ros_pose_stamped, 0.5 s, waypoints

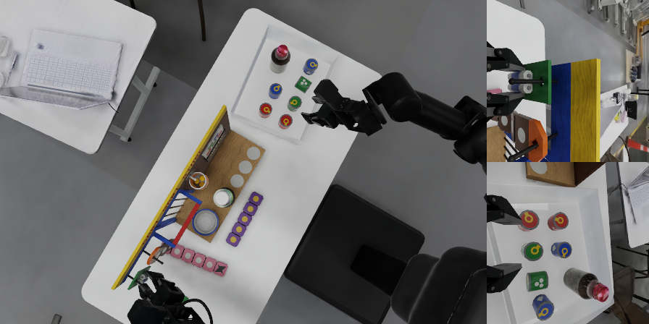R 462 -334 139, 58 -7 -82, -11 -99 0, 54. L 634 338 231, 77 -3 -64, -3 -100 1, 30. Camera 523 4 1151, 4 -8 -100, -88 -48 0
right_pose: {position: {x: 0.4618, y: -0.3345, z: 0.1394}, orientation: {x: 0.951, y: -0.052, z: 0.303, w: 0.018}}
right_gripper: {position: 0.0544}
left_pose: {position: {x: 0.6341, y: 0.3377, z: 0.2315}, orientation: {x: 0.906, y: -0.014, z: 0.423, w: 0.010}}
left_gripper: {position: 0.0297}

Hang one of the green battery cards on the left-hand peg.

right_pose: {position: {x: 0.4618, y: -0.3346, z: 0.1395}, orientation: {x: 0.951, y: -0.052, z: 0.303, w: 0.018}}
right_gripper: {position: 0.0540}
left_pose: {position: {x: 0.6418, y: 0.3380, z: 0.2307}, orientation: {x: 0.906, y: -0.015, z: 0.422, w: 0.007}}
left_gripper: {position: 0.0097}
